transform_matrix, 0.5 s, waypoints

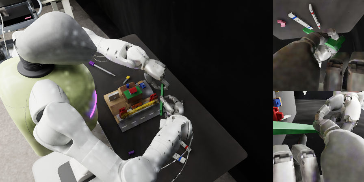R 484 -161 194, -16 98 -14, -77 -3 64, 26, tips -42 -75 199, -38 -107 198, -20 -74 103, 1 -77 96, 20 -84 87. L 501 -126 216, 22 -43 -88, 64 -61 46, 11, tips -41 83 195, -40 101 195, -20 74 102, 0 76 96, 18 82 86. Camera 68 -598 1023, 30 52 -80, 86 -50 0
right matrix: -0.620 -0.768 -0.159 0.484 -0.208 -0.034 0.978 -0.161 -0.757 0.639 -0.138 0.194; gripper: 0.026; thumb: -0.042 -0.075 0.199; index: -0.038 -0.107 0.198; middle: -0.020 -0.074 0.103; ring: 0.001 -0.077 0.096; little: 0.020 -0.084 0.087
left matrix: 0.732 0.645 0.221 0.501 0.667 -0.610 -0.429 -0.126 -0.142 0.461 -0.876 0.216; gripper: 0.011; thumb: -0.041 0.083 0.195; index: -0.040 0.101 0.195; middle: -0.020 0.074 0.102; ring: 0.000 0.076 0.096; little: 0.018 0.082 0.086

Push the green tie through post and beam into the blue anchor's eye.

right matrix: -0.618 -0.771 -0.157 0.489 -0.207 -0.033 0.978 -0.185 -0.759 0.637 -0.139 0.200; gripper: 0.029; thumb: -0.041 -0.076 0.199; index: -0.037 -0.107 0.197
left matrix: 0.731 0.644 0.223 0.501 0.667 -0.608 -0.430 -0.126 -0.141 0.463 -0.875 0.216; gripper: 0.000; index: -0.040 0.102 0.195
